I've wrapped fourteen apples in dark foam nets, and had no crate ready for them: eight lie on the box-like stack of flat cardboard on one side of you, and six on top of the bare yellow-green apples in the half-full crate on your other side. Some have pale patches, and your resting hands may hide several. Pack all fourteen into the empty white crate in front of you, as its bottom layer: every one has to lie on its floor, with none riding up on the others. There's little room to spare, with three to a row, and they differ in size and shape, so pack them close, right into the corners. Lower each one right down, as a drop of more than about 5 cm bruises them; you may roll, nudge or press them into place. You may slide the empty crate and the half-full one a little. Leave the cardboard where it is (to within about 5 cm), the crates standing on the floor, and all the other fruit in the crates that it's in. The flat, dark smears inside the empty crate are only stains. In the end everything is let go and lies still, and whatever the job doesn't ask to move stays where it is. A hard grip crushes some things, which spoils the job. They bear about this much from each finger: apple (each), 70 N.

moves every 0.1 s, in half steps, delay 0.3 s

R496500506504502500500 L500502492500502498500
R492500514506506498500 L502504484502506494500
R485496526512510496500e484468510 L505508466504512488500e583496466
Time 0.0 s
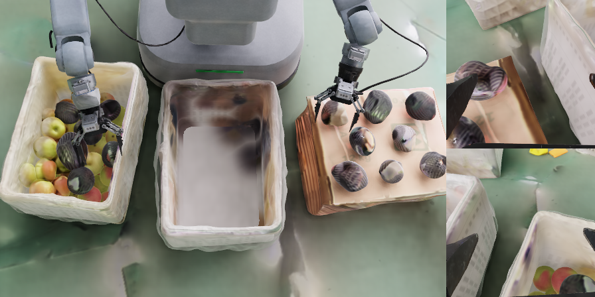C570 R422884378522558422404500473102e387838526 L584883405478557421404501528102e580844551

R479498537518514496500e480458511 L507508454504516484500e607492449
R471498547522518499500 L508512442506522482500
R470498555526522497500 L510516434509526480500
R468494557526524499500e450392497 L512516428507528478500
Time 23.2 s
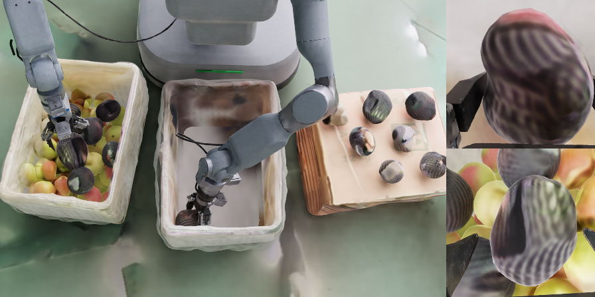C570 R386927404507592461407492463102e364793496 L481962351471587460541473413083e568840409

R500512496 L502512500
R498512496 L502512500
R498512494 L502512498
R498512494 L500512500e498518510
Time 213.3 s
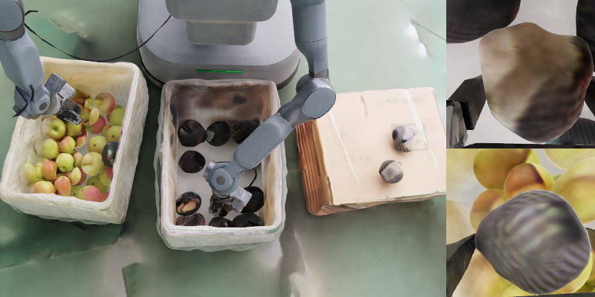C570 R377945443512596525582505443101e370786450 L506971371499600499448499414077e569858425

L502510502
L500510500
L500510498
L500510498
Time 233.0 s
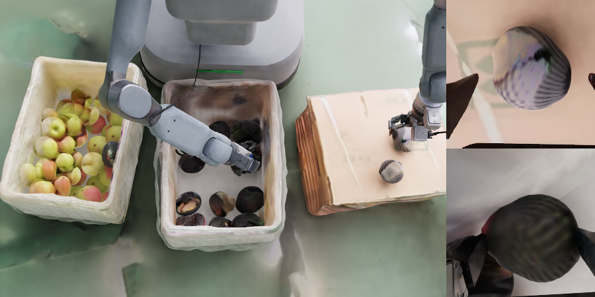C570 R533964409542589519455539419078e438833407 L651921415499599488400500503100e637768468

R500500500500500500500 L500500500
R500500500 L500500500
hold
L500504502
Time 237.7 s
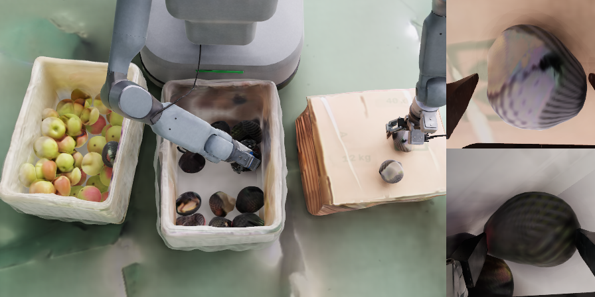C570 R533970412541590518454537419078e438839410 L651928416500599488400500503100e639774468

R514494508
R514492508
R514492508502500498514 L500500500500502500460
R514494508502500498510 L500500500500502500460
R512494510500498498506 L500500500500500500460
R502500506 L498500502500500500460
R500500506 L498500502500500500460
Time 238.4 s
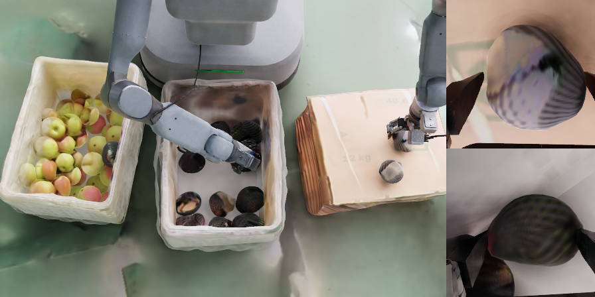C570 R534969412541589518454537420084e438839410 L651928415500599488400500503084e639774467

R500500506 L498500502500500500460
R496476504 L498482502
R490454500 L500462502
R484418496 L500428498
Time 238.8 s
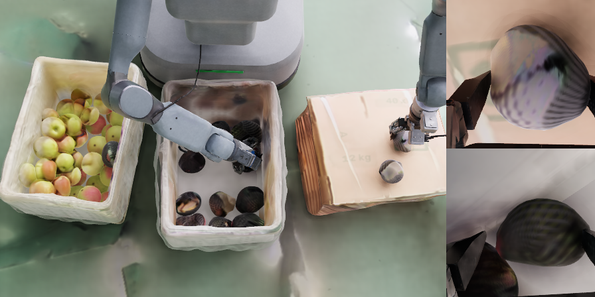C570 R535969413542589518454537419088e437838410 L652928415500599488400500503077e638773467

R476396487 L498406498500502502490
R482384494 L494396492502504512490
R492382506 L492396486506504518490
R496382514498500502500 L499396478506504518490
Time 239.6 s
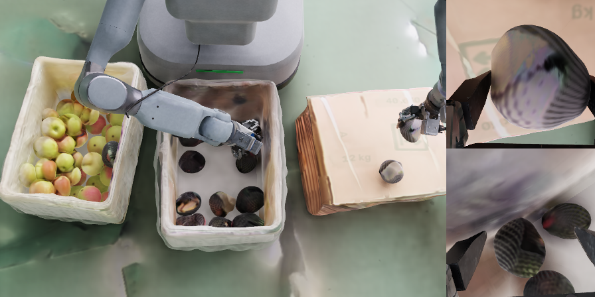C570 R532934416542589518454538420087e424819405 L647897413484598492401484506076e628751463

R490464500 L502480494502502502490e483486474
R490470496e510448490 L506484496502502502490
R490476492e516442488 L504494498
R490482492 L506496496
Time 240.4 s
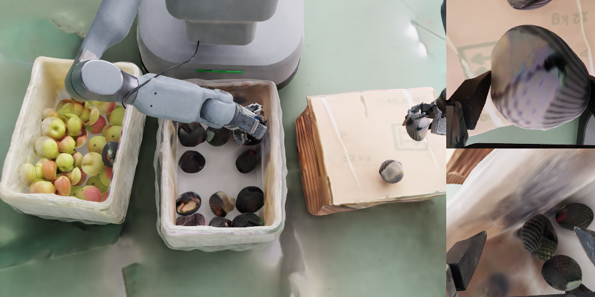C570 R533913419542589518455537419087e425798401 L647888410477597494403478507076e624746459

R490492490496500504500
R490494492
R492498492 Le490494486
R492500490 Le490494486
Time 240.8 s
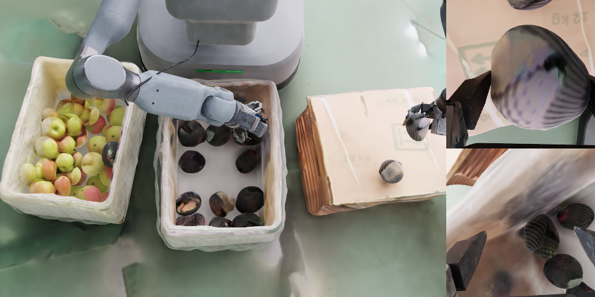C570 R533911419542589518455537419087e426793400 L647888410478597494403478507076e623746457

R492502490e508486498
R492502490e508486498
R492504490
R492504490
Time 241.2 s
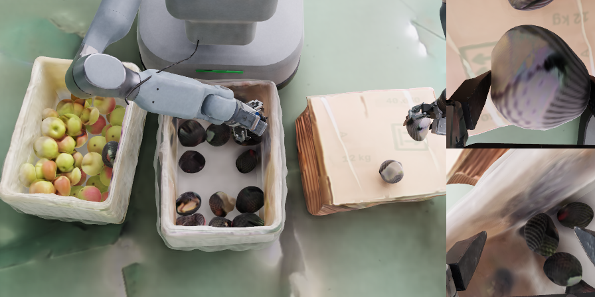C570 R533910420541589518454537419087e427792400 L648887410478597494403478507076e622746456

R494504492
R496502494
R496502494
R498500496
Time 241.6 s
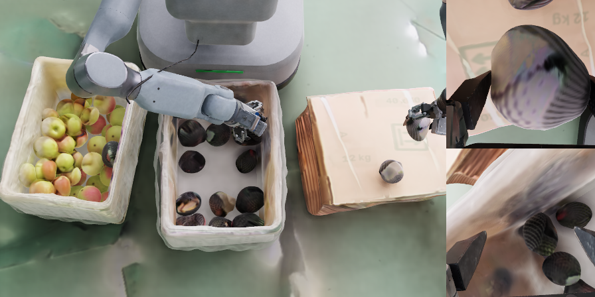C570 R533910419541590517454536419087e428790400 L648888410478597494403478507076e622746456

hold
hold
hold
hold
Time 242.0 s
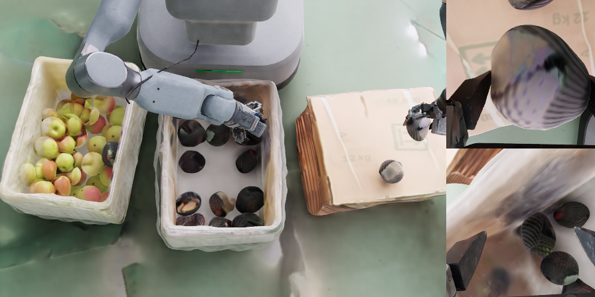C570 R532910418540590517454536419087e427790400 L648887410478597494403478507076e622745456

R500488502498498502500 L488498502496502502490
R498474502496498502500 L474498505494504504490
R496452506492494502500 L450498515492508508490
R492436508490494500500 L431498522490512512490
R496448508494494500500 L445498519494510510490
R484462510496496498500e484456512 L443498518492508510490
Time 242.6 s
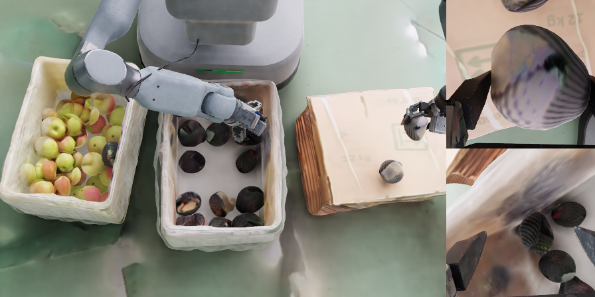C570 R531907418539591515454533418087e427787400 L644887411476597491403477510076e622744457

R472464507494496496500e469454519 L435496518488510512490
R460462507492496494500 L423496526488512514490
R474476509496496496500 L447498519494508508490
R462488511500498494504e459476523 L446498517492508508490e505496530
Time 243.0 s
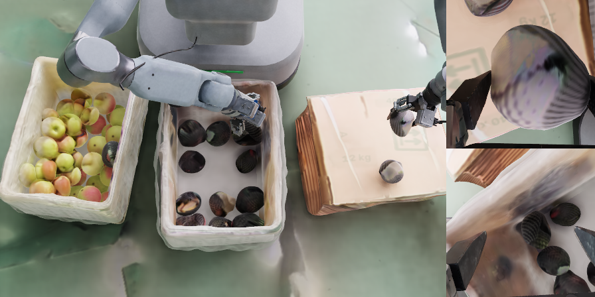C570 R528897419540591511457529415087e423778403 L632886414467593486407470520076e621741462

R446494509500498488500e435480536 L436496516488512510490e505496538
R428496506498500488500 L419496522486512514490
R452498511500502492500 L446498515492508508490
R454500511502502490500 L448500513492508506490
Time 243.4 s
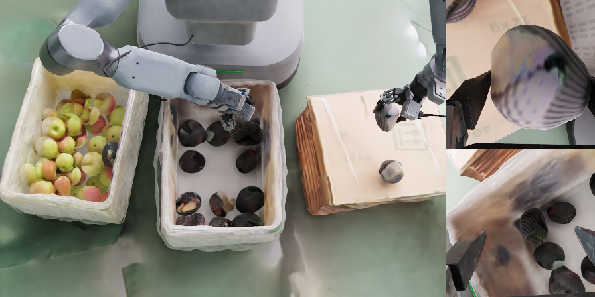C570 R522893420545589510460530413089e415773407 L622886417462591482410467527076e621740467

R442500508500500486500 L438498506488512506490
R424504506502502486500 L424498512486514508490
R450502509502500492500 L446498509490510506490
R450504505500502492507 L446500503492512504490
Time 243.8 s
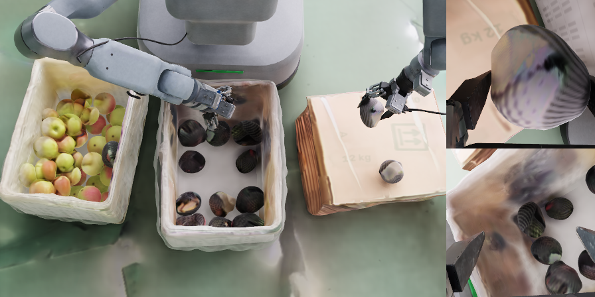C570 R511892420552585509462532413091e400773416 L611885420455587478414465536076e622739471

R440500506500500486507 L438502492488516500490
R424504508502502484505 L422500488486518502490
R448504501500502490500e446522569 L444498492492512502490
R448504499500504492500e452524571 L446500489492514500490
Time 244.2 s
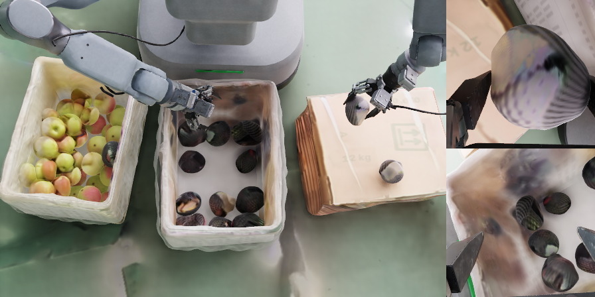C570 R499892422559580510466536413094e386774428 L600885421452584476418466546076e622739473

R438502500500500490500 L438504482488518498490
R424506496500502490500 L423502480486522498490
R448504493498502494500 L446500489490516500490
R448504491498502496505e474520559 L446500487490514500490e514516504
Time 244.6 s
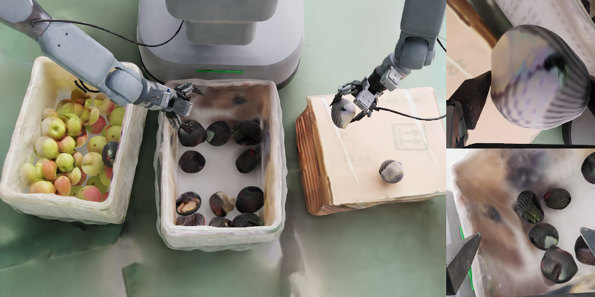C570 R487893423566575510469539413097e375778444 L589885418450583475423471557076e622740473

R438502490496498498505e474524569 L438504482488518496490
R422506482 L421500480486522498490
R450504487498500500500 L444500486492514500490
R448506483496498504500 L448500489492514500490
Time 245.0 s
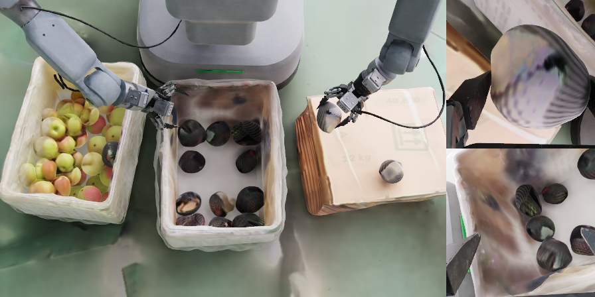C570 R476893423569572510471540413099e368781457 L579886415449582474430478568076e624742473

R438504482494496506500 L440502482488518496490
R425504474494498508500e489524552 L425500480486522498490
R449502481496498506500 L444500488490514500490
R451502477494498506500 L448500487490514498490
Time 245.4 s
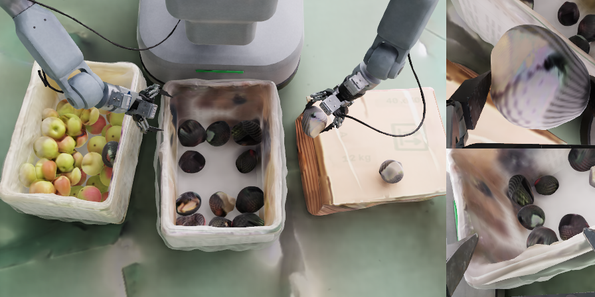C570 R464894420568572509473537411101e365784467 L568887411448582474438485577076e627746471

R439504480494494508500 L438502484488518496490
R425504472492496510500 L425498480486522498490
R449502479494498506500 L446498489490514500490e520544495
R451502481496498506500 L448498487490514498490e520550493
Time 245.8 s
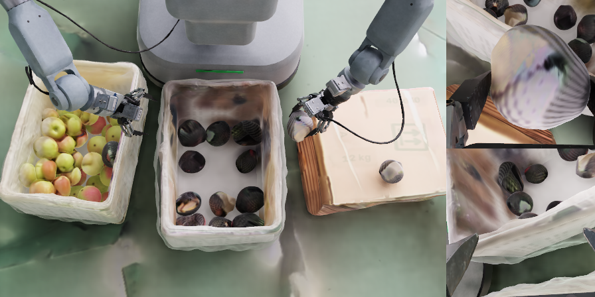C570 R452894417565576509474533409101e364787474 L557888408448581474447493584076e630752469

R436504482496494510500 L438502482486518496490
R425504474494496510500 L425498478484520498490
R451500479494498506500 L446498489490514500490
R449506479494498506500 L448502487490514498490
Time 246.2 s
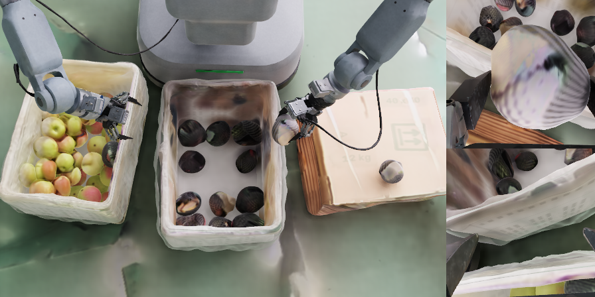C570 R439895413559580508476527407101e363789479 L545888404447581474458502591076e634762464

R439510478494494508500 L442510482488518496490
R427514476494496510500 L432510482488520496490
R435528478494496508500e500500488 L442526482492518492490
R442544482494496504500 L448542483494516488490
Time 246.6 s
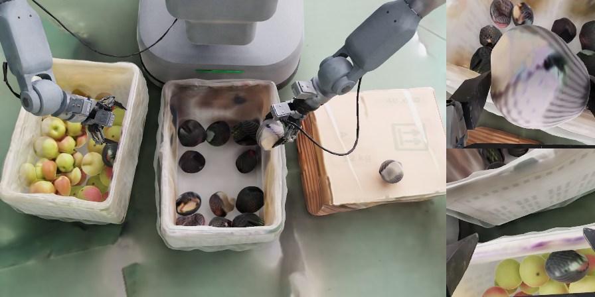C570 R430896410556582507477523405101e363790480 L536889402446580473467509594076e633767456

R450546489496496504500 L460542485496512490490e454520417
R460554493498496502500 L472550489500508488490e460528431
R468564497498496500500 L482562488504504486490
R466576503498496502500e507502446 L482568488504506486490
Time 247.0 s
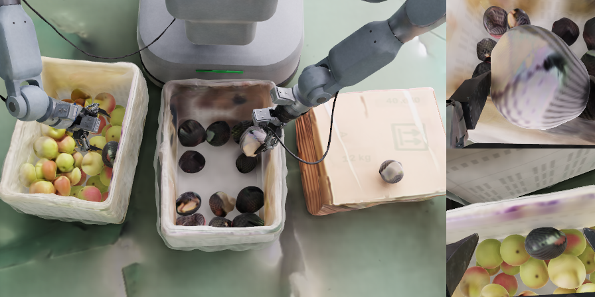C570 R418902407553585505480518404101e363790477 L525895399448582476479515597076e623768436

R476550503e505510472 L490542488502504490490
R482540500 L490544490502502490490
R486542494498498500500 L488558490504502488490
R482552498498498500500 L488572490506504484490
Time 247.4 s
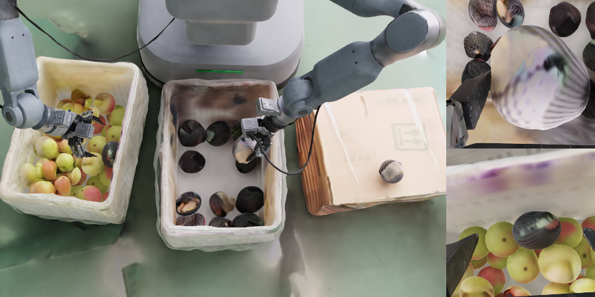C570 R412915406553585504483516403101e365788467 L521908397456588481486514598076e612774421

R484538502 L492548488502502490490
R488526504 L490546488502502490490e471538473
R492520500498498500500 L490560490506502486490e459546467
R492520500 L484572488506504486490
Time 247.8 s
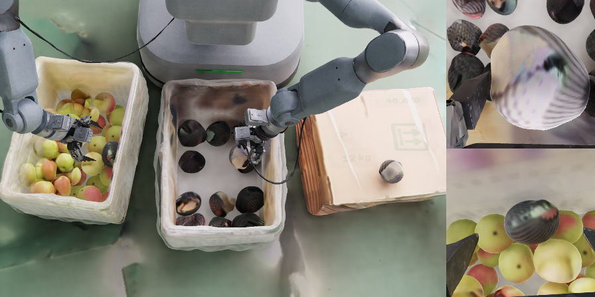C570 R410922405553584503484514402101e366790461 L520919396463592485488511599076e604779413

R494516500 L490548488502502492490
R498508498 L494548490504502490490
L492560490506504486490
L486566486506504486490
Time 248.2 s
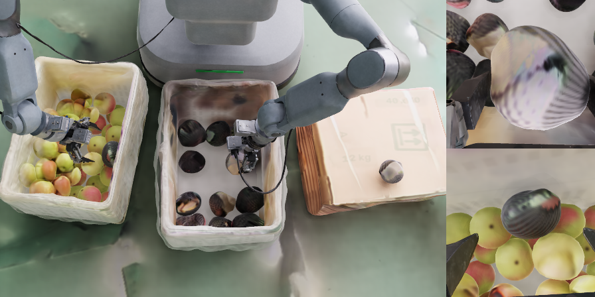C570 R408926405553584503484513402101e367791458 L518930395471595489491509599076e595787406

L492548486504502490490
L494540488502502492490
L494536490502502492490
L494534494502502492490e454516487
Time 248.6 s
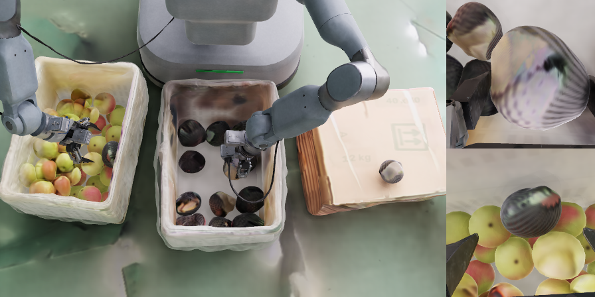C570 R408927405553585503485513402101e367791458 L516942394479598495495504600076e585794401

L494526492502500494490e460512489
L498522492
L502518492500500496490
L500514496
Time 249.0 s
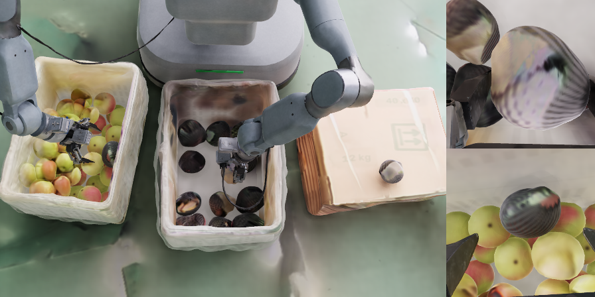C570 R408927405553585503485513402101e367791457 L514949393484599497496502600076e577799399

L498512498502502498490
L500512498
L500512494500500496490
L500512496
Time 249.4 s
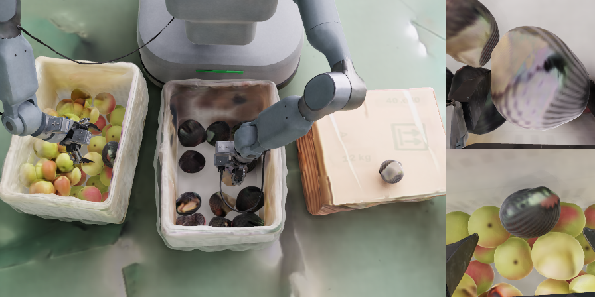C570 R408927405553585503485513402101e367791457 L514952393486599498497501600076e573801398

L496508498
L498502496
hold
hold
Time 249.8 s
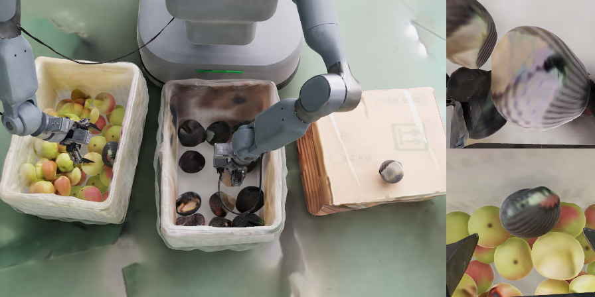C570 R408927405553585503485513402101e367791457 L514955393488599499497501600076e571803398

hold
R502502500500502500500 L500502498
R504506502502506500500 L500504498
R506508504502508502500 L500506498
R508510504502508502500 L498506500
R510510506502508500500 L500506500
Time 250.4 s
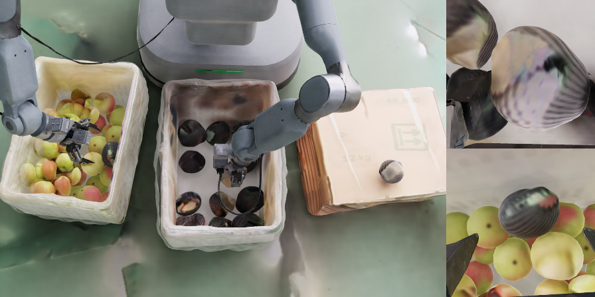C570 R408927405553585502483513402101e367791457 L514955392488599499497501600076e571803398

R506508506502506500500 L500506500
R506508506502506500500 L500506498
R506510504502508502500 L500508498
R506510506502508502500 L502510500
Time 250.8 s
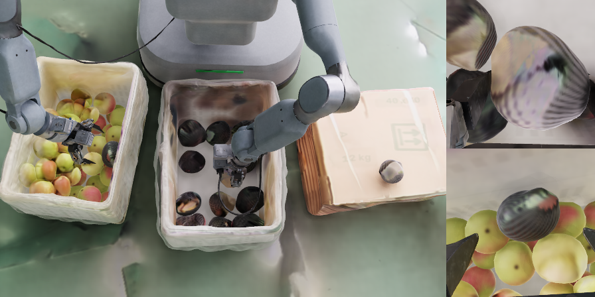C570 R409928405553585500478514403101e367791458 L514956392488599499496500600076e571804398

R506506508502506500500 L502508500
R504508508502506500500 L502506500
R504512506502508500500 L500506498
R506512508502510502500 L502510500
